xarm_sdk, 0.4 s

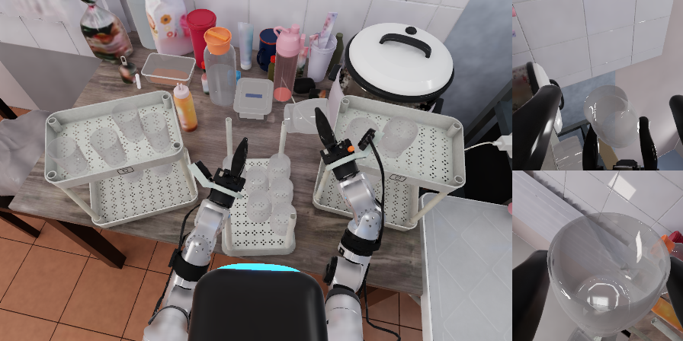R 428 -133 389, 85 40 34, 47 -33 -82, 69. L 386 22 346, 83 -37 41, -45 -2 89, 71. Camera -4 6 907, 51 -1 -86, 1 -100 2
right.set_servo_cartesian([427.7, -133.5, 389.4, -67.6, -27.8, -76.0])
right.set_gripper_position(747)
left.set_servo_cartesian([385.9, 21.6, 346.2, 65.4, -10.5, 70.7])
left.set_gripper_position(775)

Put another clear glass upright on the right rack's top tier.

right.set_servo_cartesian([438.4, -210.1, 410.1, -76.7, -42.4, -90.0])
right.set_gripper_position(611)
left.set_servo_cartesian([390.5, 17.0, 318.3, 66.1, -34.6, 65.0])
left.set_gripper_position(780)
